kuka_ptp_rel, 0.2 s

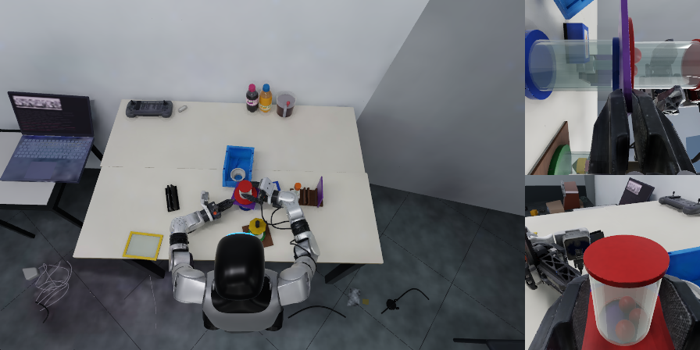R joints -47 -27 20 24 30 10 54, 371 3 140, 32 94 -14, 95 -32 -1, 47. L joints -34 25 5 36 -90 68 -21, 341 58 90, 51 -86 -2, 2 -1 100, 5. Camera -102 -35 1129, 48 -2 -88, 0 -100 2

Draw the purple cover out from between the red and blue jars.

R: PTP_REL {A1 -0.11, A2 0.23, A3 -0.02, A4 0.53, A5 -0.18, A6 -0.39, A7 0.19}
R: GRIP(3.7)
L: PTP_REL {A1 1.57, A2 1.75, A3 1.03, A4 -1.45, A5 -1.28, A6 1.70, A7 0.35}
L: GRIP(0.0)
